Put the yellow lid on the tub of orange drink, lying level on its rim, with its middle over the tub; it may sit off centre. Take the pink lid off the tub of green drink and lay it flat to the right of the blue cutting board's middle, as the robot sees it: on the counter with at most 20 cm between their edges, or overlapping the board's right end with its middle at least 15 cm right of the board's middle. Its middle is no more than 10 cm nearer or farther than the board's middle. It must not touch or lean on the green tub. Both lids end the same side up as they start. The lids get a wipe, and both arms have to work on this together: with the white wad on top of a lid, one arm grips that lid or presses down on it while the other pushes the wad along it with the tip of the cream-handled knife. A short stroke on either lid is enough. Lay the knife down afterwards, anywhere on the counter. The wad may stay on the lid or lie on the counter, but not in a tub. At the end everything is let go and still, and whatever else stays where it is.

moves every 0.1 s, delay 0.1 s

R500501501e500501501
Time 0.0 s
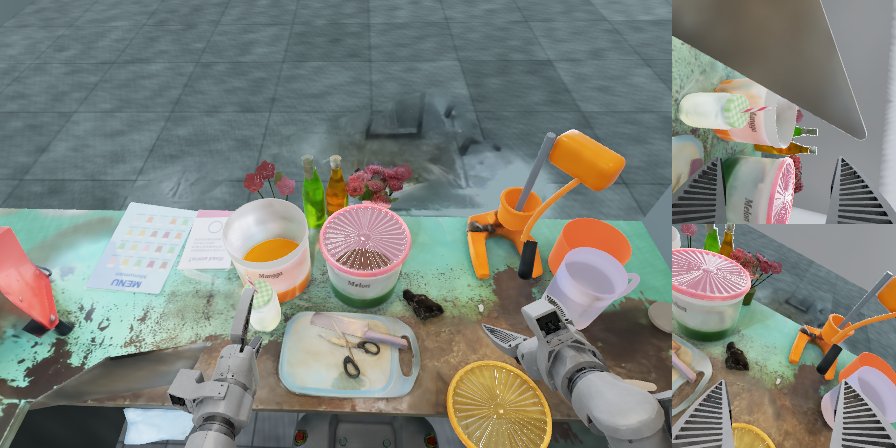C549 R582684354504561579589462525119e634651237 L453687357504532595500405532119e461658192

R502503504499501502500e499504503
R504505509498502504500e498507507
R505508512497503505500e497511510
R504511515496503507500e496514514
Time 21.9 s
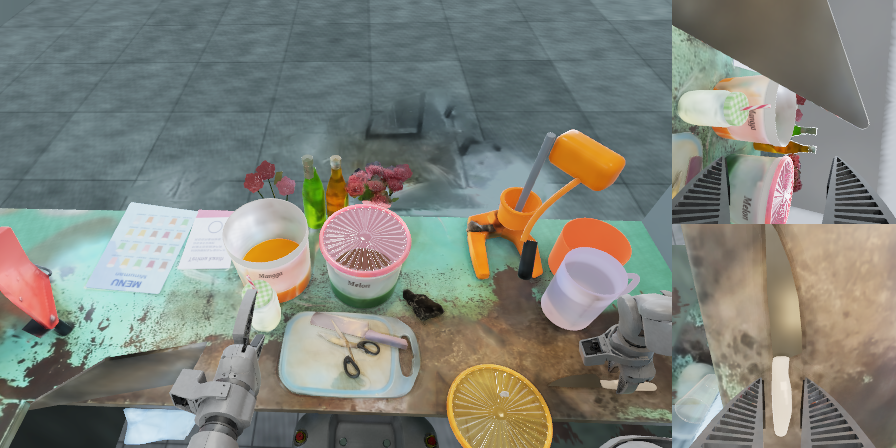C549 R663756345529596501506497600042e640623278 L454687357504532595500405532107e452657191

R498506498 L509506497500500501486
R498503500500500500460 L508507497499500500479
R499502500500500500460 L508506497499499500486e487497499
R499501500500500500478 L508506497499499501480e485497499
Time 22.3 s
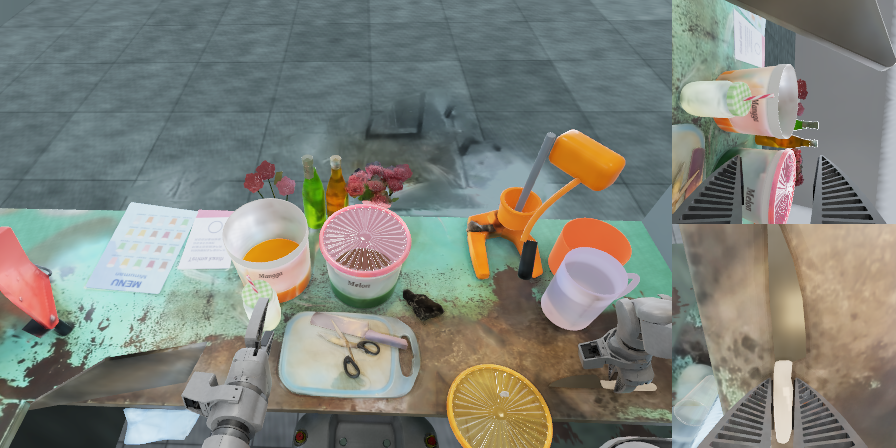C549 R663758345529596501505498600022e639623279 L459689357505531595500405531077e451656190

R499501500500501500480 L509507496499500501486
R499496500500501500480 L508506497500500501479
R499492499500501501480 L507505497500499501486
R500490501 L505505497500499500495
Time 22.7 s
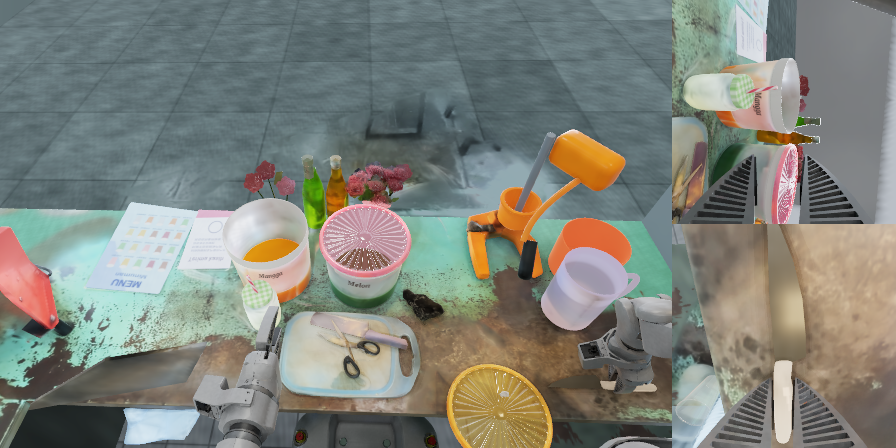C549 R663758344529596500506498600021e639623279 L464690356505532595500405532046e449655190

R499490504501500499490 L501504498499499500487e486500501
R498490503501500497490 L500503498499499501486e484501501
R500491503501500497490 L501501499500500501494
R500491503501500497490 L500501499
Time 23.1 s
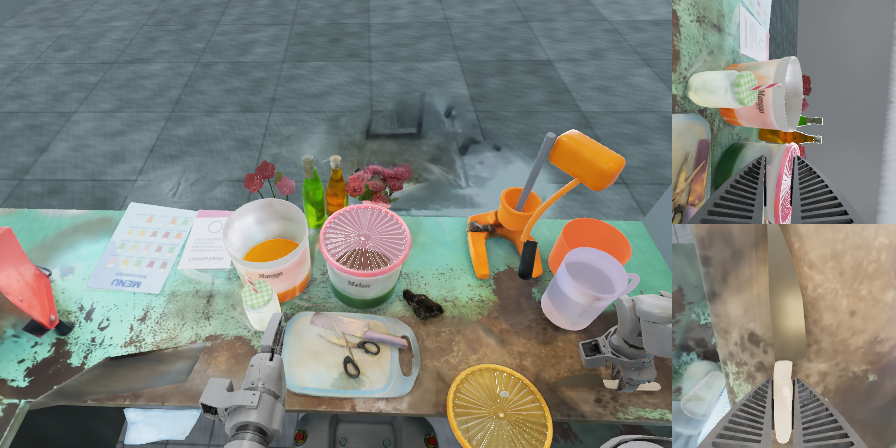C549 R662755344531595500506498600021e640623277 L465692355504532595500405532028e448655190

R500492502 L500501499
R500493503500500498490e500503498 L500501499
R501493503 L500501499
R500498497500501498490 L499502498
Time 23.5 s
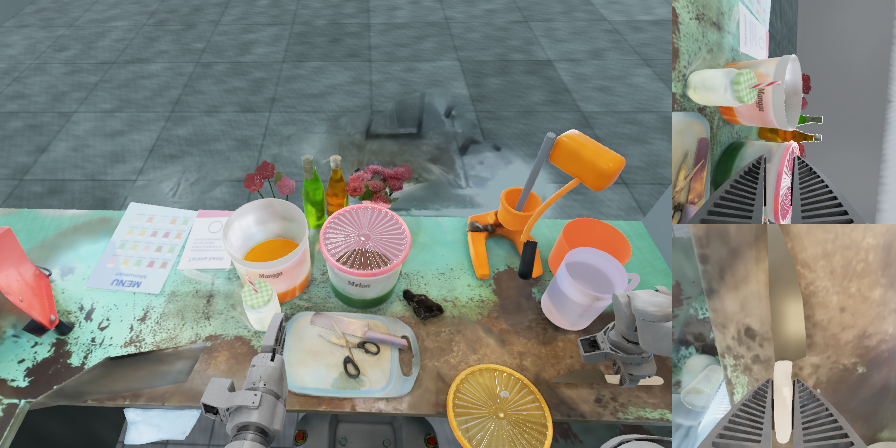C549 R663751345534594501505498600021e640623277 L466692355504532595500405532029e448655190

R500498497 L499502498
R500496500500500498490 L499502498
R500496500 L499502499
R500495502 L499502499e489500501
